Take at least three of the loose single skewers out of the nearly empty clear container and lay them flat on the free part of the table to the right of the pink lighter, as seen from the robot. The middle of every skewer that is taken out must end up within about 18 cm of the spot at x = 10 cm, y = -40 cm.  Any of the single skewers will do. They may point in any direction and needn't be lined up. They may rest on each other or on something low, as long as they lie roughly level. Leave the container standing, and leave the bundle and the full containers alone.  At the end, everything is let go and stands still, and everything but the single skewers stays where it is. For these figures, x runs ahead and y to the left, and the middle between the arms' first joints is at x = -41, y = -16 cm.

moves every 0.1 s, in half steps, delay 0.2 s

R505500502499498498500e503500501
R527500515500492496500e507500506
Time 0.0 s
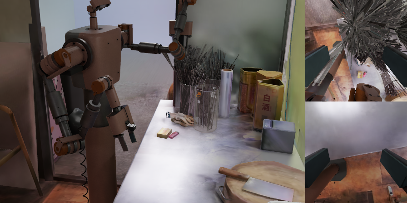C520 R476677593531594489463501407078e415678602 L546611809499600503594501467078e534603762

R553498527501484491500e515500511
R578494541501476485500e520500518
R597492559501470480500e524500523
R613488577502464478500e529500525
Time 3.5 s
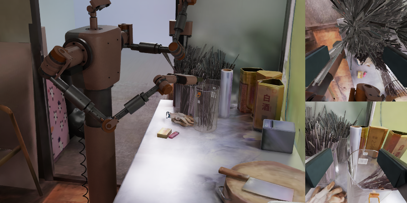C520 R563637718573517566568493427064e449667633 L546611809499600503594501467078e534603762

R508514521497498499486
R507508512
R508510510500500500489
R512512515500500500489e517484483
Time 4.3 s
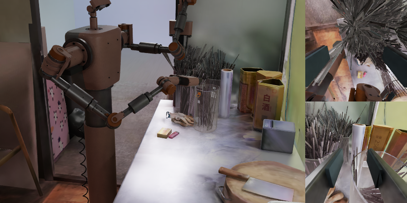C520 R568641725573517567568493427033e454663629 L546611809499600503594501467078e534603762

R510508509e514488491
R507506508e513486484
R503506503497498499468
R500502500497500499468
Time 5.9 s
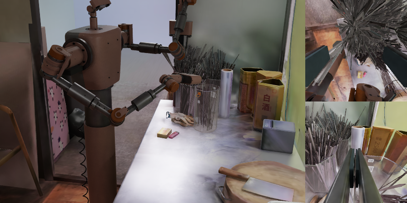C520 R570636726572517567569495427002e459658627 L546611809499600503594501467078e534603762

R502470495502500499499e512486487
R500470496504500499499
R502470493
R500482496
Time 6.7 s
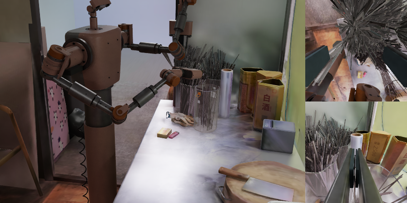C520 R570628725572515568569496427002e461655626 L546611809499600503594501467078e534603762

R501488497502500499499
R502476495
R502472493504500500499
R502470493
R502472493504500500499
R500480496
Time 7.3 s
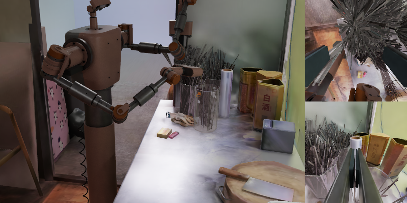C520 R571624724572514568569498427002e462654626 L546611809499600503594501467078e534603762

R500480496
R502476495503500501499
R502470493504500500499
R502472493504500500499
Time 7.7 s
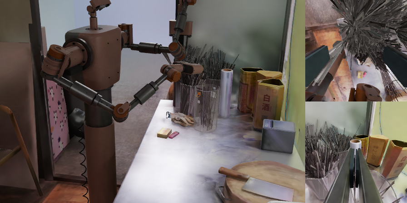C520 R571618722572512568569500427002e464652625 L546611809499600503594501467078e534603762

R502470493
R502480495502500499499
R502480495504500499499
R502476493504500500499
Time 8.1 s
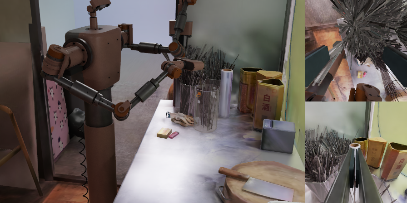C520 R571613721572511568569502427002e465650625 L546611809499600503594501467078e534603762

R503472490504500500499
R503470490506500500499
R503472492e503498507
R502482495
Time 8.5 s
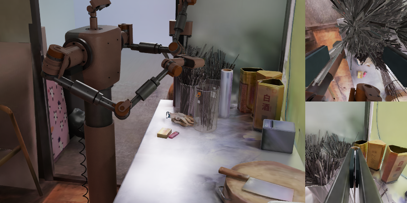C520 R572608720572508569569505427002e466649625 L546611809499600503594501467078e534603762

R500480494504500500499
R502476493504500500499
R503472490506502500499
R503472490
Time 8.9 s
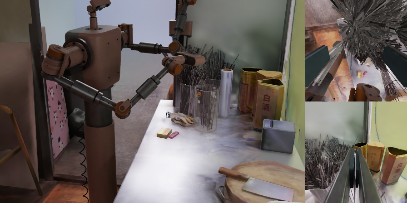C520 R572604718572507569568507427002e466648626 L546611809499600503594501467078e534603762

R503472490504500500499
R502482493
R502482493504500499499
R501476491506500500499
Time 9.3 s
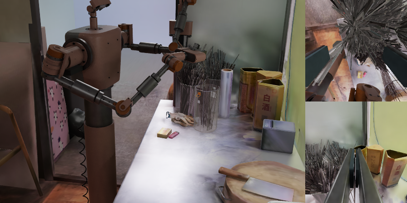C520 R572598716573504569568509427002e467647625 L546611809499600503594501467078e534603762

R502474489506500500499
R501474487504500500499
R502472489504500500499
R502482493
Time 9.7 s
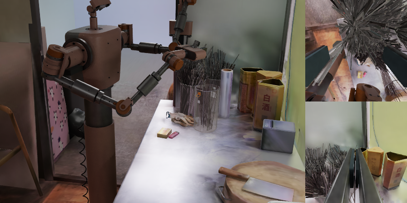C520 R572594715572502569568512428002e468646625 L546611809499600503594501467078e534603762

R501484491504500500499
R501478487506500500499
R503474486506500500499
R503474486506500500499
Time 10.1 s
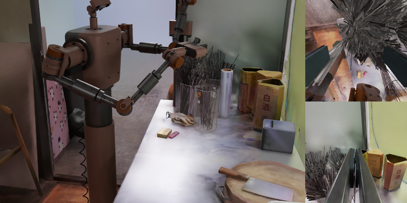C520 R572589713572499569569514429002e469644625 L546611809499600503594501467078e534603762

R501474485507500502499
R501484491
R503482490504500499499e501500508
R501478487506500500499e500502506
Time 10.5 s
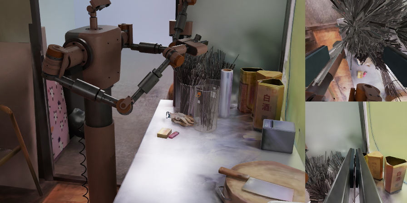C520 R573584710572497569568518429002e469643624 L546611809499600503594501467078e534603762

R502476482509500501499
R501476485506500500499
R501476485506500500499
R502486489
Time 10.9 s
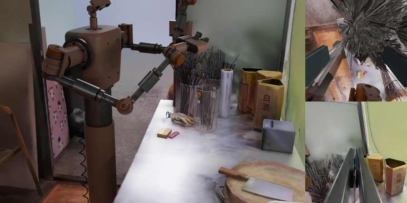C520 R573579707572493569569521430002e470643625 L546611809499600503594501467078e534603762

R500494496
hold
hold
hold
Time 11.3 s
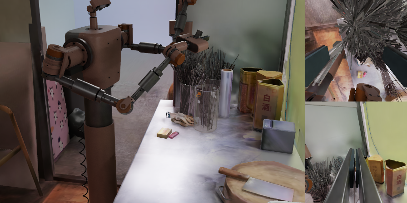C520 R573578706572492569569522431002e470643625 L546611809499600503594501467078e534603762

R499500496503500501499e498504501
R491496488506502504499e494510502
R482492475510504509499e490516502
R474488459515508511499e484524502
R470488438518512513499e478532504
R468488422523516515499e476536505
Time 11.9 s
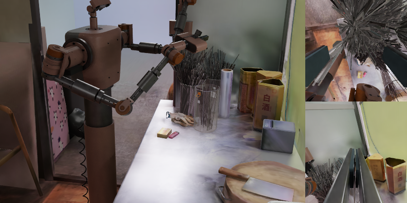C520 R570576701575492566564533431002e468645625 L546611809499600503594501467078e534603762

R468490405528520517499e472538504
R467494389528524517499e470538505
R466498376530528517499e470538505
R466502372534530515499e470536505
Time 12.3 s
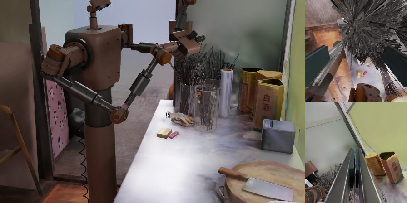C520 R563575683584491553549554431002e463653626 L546611809499600503594501467078e534603762

R465506372534530515499e470532505
R466512380531528514499e474528504
R467512397525526510499e477524502
R474510420519520506499e482518503
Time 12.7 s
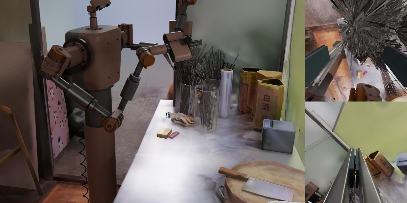C520 R556576656594491532527575440002e457659627 L546611809499600503594501467078e534603762

R484506453512512504499e488510502
R493504481505504502499e496504501
R499500496
hold
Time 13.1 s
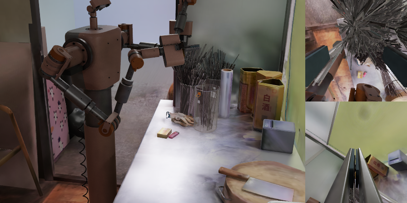C520 R553578645597492521519581445002e454662627 L546611809499600503594501467078e534603762

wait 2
R509522490500502506499e496504495
R535580461502504523499e488508485
R556654423505506543499e480514469
R561726389509508563499e469520456
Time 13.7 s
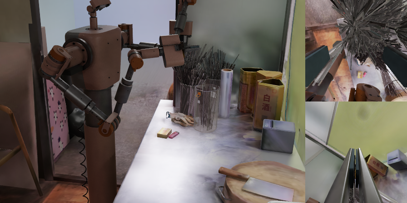C520 R555584642598498520513583445002e453663625 L546611809499600503594501467078e534603762

R540778367513510574499e461522448
R501808356518512581499e453524443
R455812359521512584499e451522439
R417792371525512583499e451516439
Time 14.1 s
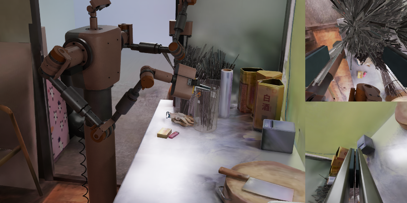C520 R561646613584552516459580456002e444667614 L546611809499600503594501467078e534603762

R390754390526512576499e452514446
R382704414526512563499e457512454
R398646440520510546499e463508465
R434584467512504527499e477506479
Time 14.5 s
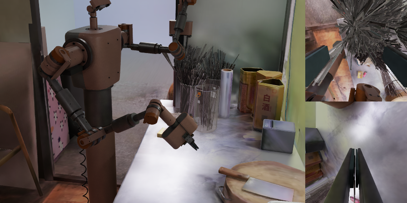C520 R540696592550583523421555473002e436670605 L546611809499600503594501467078e534603762

R474530486506502511499e491502493
R495504498
hold
hold
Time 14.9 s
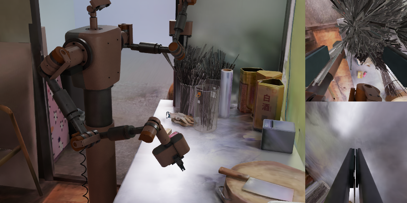C520 R534703589543586526416549477002e433671602 L546611809499600503594501467078e534603762

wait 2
R501510497495500498499
R501520497490500497499
R498518501489500498499
R499514503491500499499
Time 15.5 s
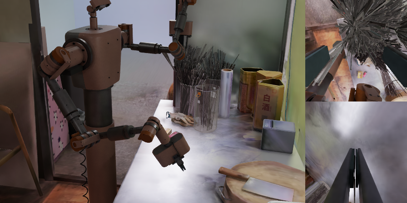C520 R534705589545586522417550475002e432672603 L546611809499600503594501467078e534603762

R501512502493500498499
R500510500
R500506500497498499514
R500502500498498501511
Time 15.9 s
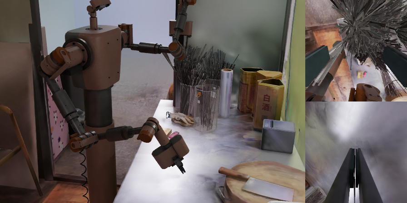C520 R534707589546587519417549474002e430673604 L546611809499600503594501467078e534603762

hold
hold
hold
hold
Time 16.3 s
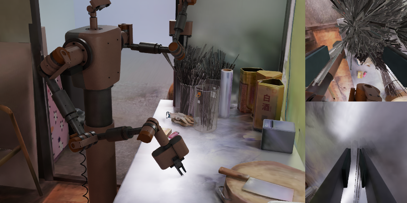C520 R534707589546587519417549473013e430673604 L546611809499600503594501467078e534603762

hold
R497488499500500500526
R496476500500500500525
R497470497499500498508
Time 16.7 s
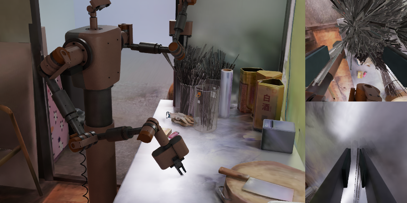C520 R534707589545587519417549473030e430673604 L546611809499600503594501467078e534603762

R497470497
R497480497
R497480497500500500540
R497476497502500499540
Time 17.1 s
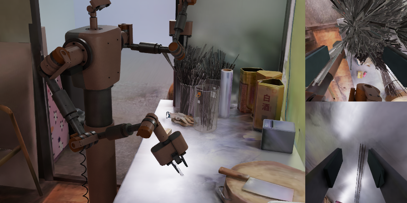C520 R533701589545587518417549472048e431672603 L546611809499600503594501467078e534603762

R497470497500500500520
R495470498
R496470500
R497482499
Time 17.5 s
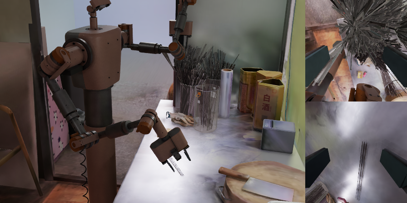C520 R532696589545587519417549472078e432671602 L546611809499600503594501467078e534603762

R499494498
hold
hold
hold
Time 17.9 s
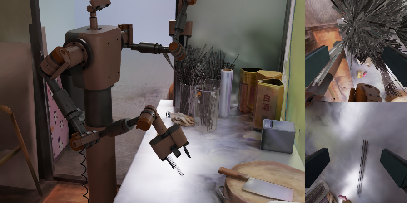C520 R531694589545587518417549472078e432671601 L546611809499600503594501467078e534603762

hold
hold
hold
hold
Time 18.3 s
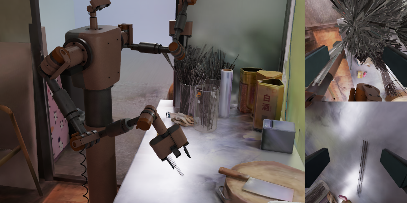C520 R531694589545587518417549472078e432671601 L546611809499600503594501467078e534603762

hold
hold
hold
hold
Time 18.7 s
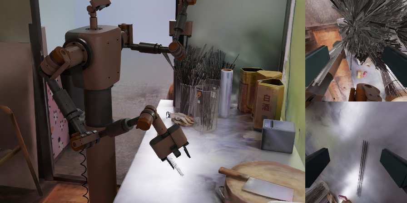C520 R531694589545587518417549472078e432671601 L546611809499600503594501467078e534603762

hold
hold
hold
hold
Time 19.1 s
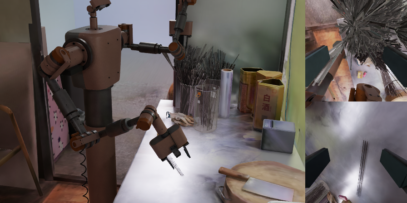C520 R531694589545587518417549472078e432671601 L546611809499600503594501467078e534603762

done
